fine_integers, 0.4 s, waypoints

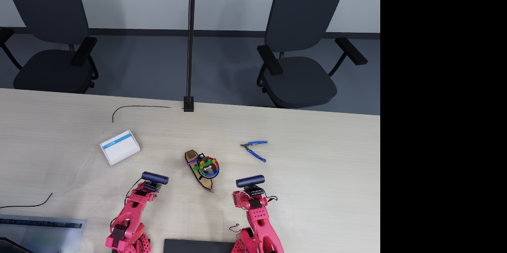R 157 -145 91, 45 11 -89, 19 -98 -2, 12. L 197 146 40, 55 -9 -83, 10 99 -4, 20. Camera -105 24 878, 57 0 -82, 4 -100 3
15700,-14510,9121,-29769,-2820,-7272,1165,19698,14563,4015,1150,25518,-883,1963

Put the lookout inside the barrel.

15700,-14510,9121,-29766,-2829,-7271,1068,21836,14566,3884,1427,29864,-64,1995
